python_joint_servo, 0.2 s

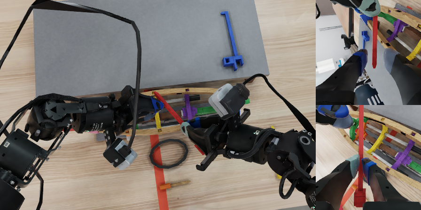R joints 2 41 -32 98 58 16 -19, 263 -56 150, 43 72 -55, 60 -68 -43, 5. L joints -39 -34 59 73 60 -3 -49, 300 -4 168, 10 -87 -48, -12 47 -87, 22. Camera 130 14 824, 26 -3 -97, -12 -99 0
right.servo_j([0.036, 0.720, -0.555, 1.711, 1.015, 0.275, -0.335])
right.gripper.move(0.005)
left.servo_j([-0.677, -0.586, 1.034, 1.270, 1.042, -0.045, -0.861])
left.gripper.move(0.022)

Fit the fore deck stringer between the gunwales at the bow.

right.gripper.move(0.000)
left.servo_j([-0.677, -0.561, 1.040, 1.253, 1.052, -0.047, -0.841])
